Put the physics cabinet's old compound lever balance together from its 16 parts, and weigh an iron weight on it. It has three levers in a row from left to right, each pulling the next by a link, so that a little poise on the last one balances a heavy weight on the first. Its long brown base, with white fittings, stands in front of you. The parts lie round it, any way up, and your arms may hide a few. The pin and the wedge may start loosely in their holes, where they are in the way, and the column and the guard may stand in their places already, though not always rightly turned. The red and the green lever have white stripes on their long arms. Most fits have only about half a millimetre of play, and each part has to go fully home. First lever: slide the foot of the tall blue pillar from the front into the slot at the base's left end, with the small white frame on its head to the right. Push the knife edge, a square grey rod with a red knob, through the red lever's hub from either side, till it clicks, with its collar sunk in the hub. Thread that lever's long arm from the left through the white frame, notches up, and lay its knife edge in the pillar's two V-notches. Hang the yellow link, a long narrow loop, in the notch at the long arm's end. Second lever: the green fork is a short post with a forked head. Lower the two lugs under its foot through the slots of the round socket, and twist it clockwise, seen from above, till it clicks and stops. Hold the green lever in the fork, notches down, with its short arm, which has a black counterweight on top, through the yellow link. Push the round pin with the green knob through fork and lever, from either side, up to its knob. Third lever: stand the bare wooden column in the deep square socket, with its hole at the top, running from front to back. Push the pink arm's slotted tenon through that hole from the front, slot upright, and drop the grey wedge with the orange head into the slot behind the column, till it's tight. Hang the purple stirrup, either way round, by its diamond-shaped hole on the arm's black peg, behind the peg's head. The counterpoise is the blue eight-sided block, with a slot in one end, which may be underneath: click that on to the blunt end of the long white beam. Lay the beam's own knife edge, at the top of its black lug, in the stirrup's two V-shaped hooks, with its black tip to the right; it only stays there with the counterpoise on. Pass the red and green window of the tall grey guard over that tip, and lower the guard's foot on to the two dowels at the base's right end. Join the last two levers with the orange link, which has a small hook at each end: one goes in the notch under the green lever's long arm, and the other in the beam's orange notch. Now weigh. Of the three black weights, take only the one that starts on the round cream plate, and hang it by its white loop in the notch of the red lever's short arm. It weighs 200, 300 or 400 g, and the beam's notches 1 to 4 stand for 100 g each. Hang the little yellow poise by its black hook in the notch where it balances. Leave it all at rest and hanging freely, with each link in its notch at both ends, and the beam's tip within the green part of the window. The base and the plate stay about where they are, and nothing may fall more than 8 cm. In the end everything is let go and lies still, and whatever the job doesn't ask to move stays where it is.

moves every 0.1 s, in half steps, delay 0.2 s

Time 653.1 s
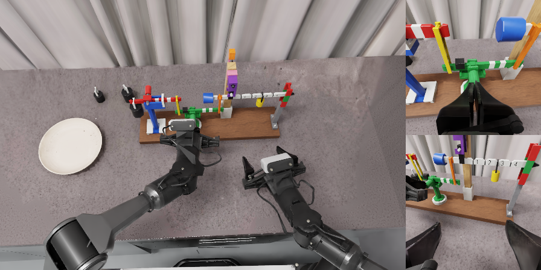C563 R540673326471540587595504529090 L496682351505549587600499495000

L503508500
L503506500
L503506500
L503506500
L500506500
L500504500
L500504500
L500504500
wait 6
L501504494
L501504489
L501504489
L500510487
L500516484
L499514486
L498508488
L498488491
L499480493
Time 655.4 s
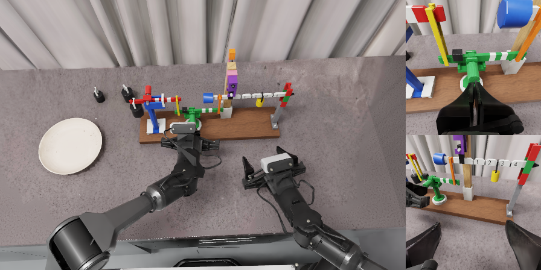C563 R540673326471540587595504529090 L496686350505552585600499495000

L498480494
L497480492
L497482492
L495482497
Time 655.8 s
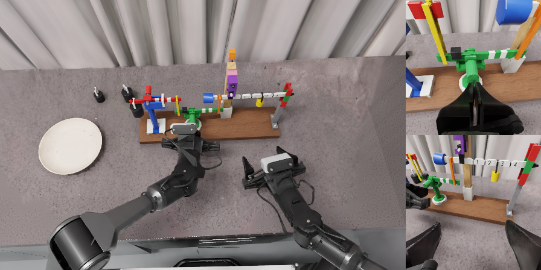C563 R540673326471540587595504529090 L496686350505552585600499494000

L493486498
L494492499
L497496500
hold
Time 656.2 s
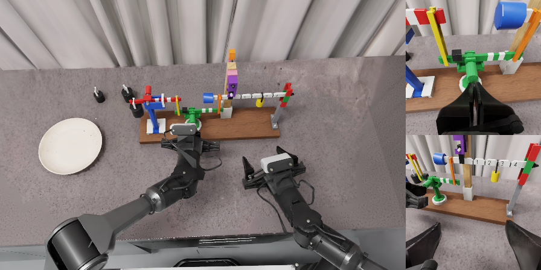C563 R540673326471540587595504529090 L496685349505550586600499495000

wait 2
L500500503
L499500506
L499498508
L499498511
L498498514
L500498516
L500500513
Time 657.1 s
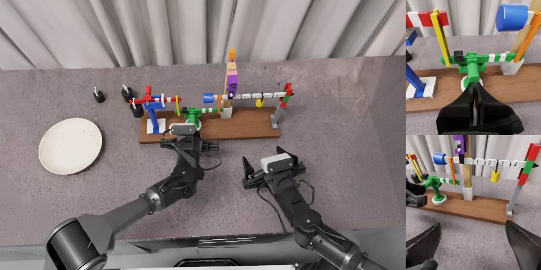C563 R540673326471540587595504529090 L495684349504550586600499495000

L503502510
L503502508
L505504506
L505504506
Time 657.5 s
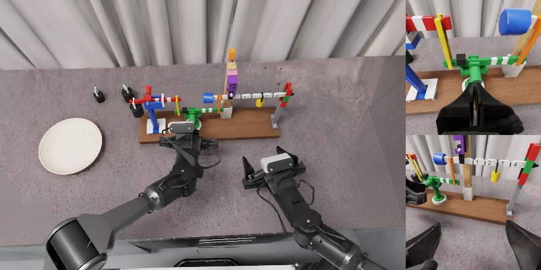C563 R540673326471540587595504529090 L495683350504550587600499496000

L505504506
L502504503
hold
hold
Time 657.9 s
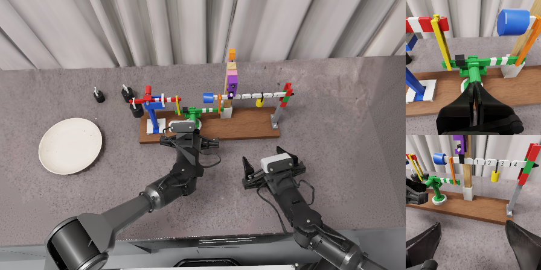C563 R540673326471540587595504529090 L495684351505550587600499495000

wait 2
L500500503
L499500508
L499500506
L501500504
hold
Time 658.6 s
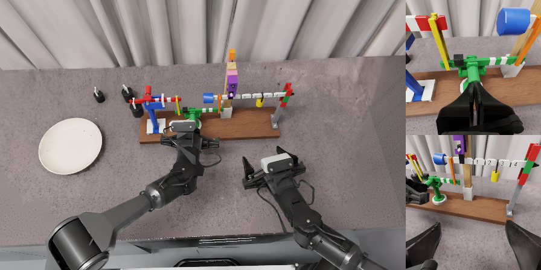C563 R540673326471540587595504529090 L496684351505550586600499495000

hold
L498500504
L498500507
L498500507
L499500506
L499500506
L499500506
L498500504
L498500504
L498500504
L498500504
L498500504
L498500504
L498500504
L498500504
L498500504
L500500497
L500500490
L501500482
L500502474
L490494449501500502540
L483484424501500502540
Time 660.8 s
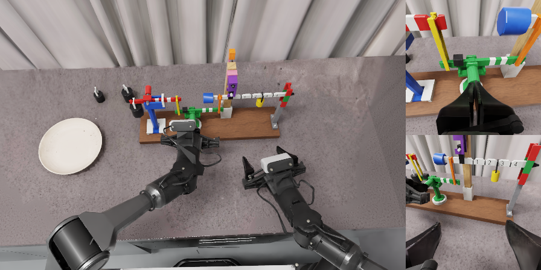C563 R540673326471540587595504529090 L496684351505550586600499495000

L479474415503500500540
L476474422502498499539
L478484433500496500525
L483494452498496501510
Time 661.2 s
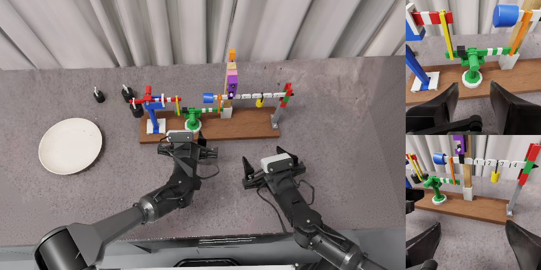C563 R540673326471540587595504529090 L494682342506550587600499493052

L485500458
L486502463
L486502463
L485502466
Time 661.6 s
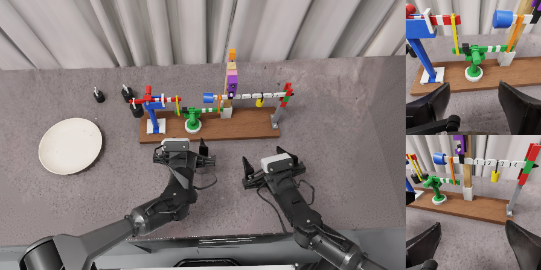C563 R540673326471540587595504529090 L493679336506549587600498494069

L488502469
L489504470
L489506470
L488508472
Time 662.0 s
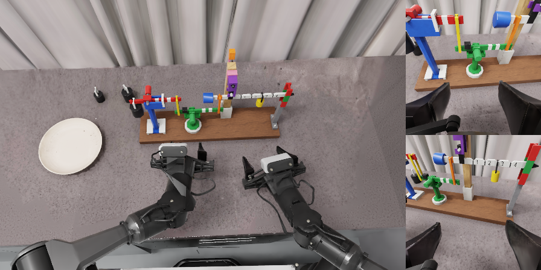C563 R540673326471540587595504529090 L492677332506549587600498494069

L490508477
L491510482
L492510486
L493510488
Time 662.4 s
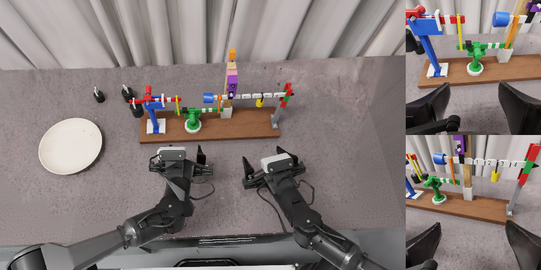C563 R540673326471540587595504529090 L491677329506549587600498494069

L494512489
L494512489
L494510492
L496504495
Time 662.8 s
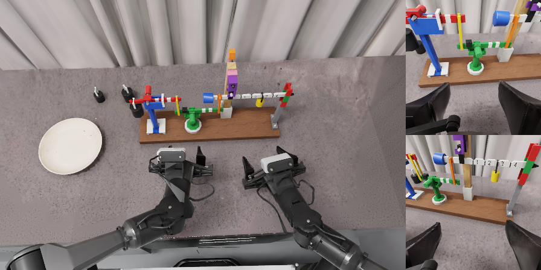C563 R540673326471540587595504529090 L491677329506550587600498494069

hold
hold
hold
hold
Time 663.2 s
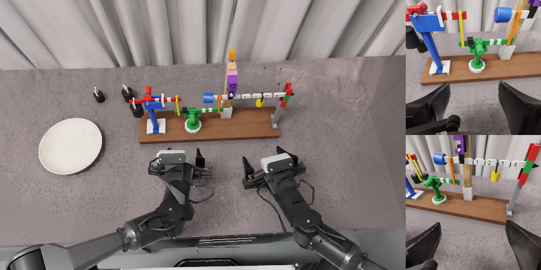C563 R540673326471540587595504529090 L490678328505550587600500495069

hold
hold
hold
hold
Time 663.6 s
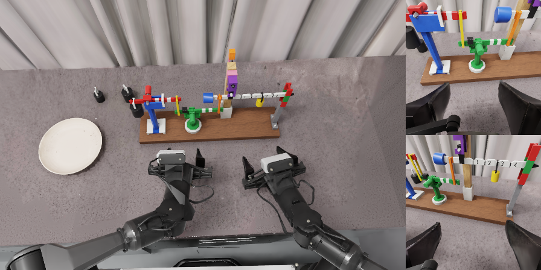C563 R540673326471540587595504529090 L490678328505550587600500495069

hold
hold
hold
hold
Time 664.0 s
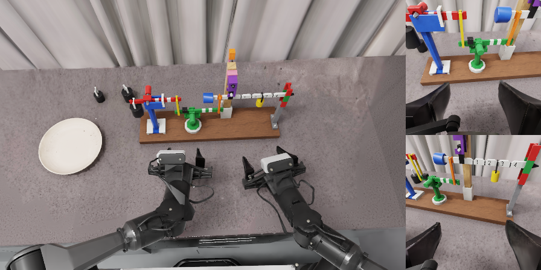C563 R540673326471540587595504529090 L490678328505550587600500495069

hold
hold
hold
hold
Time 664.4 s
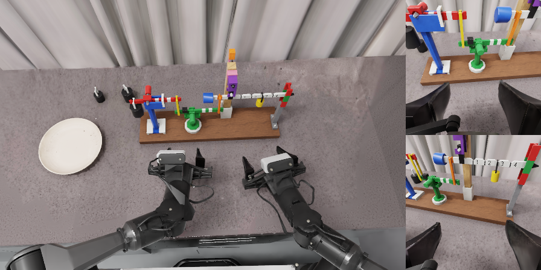C563 R540673326471540587595504529090 L490678328505550587600500495069

done
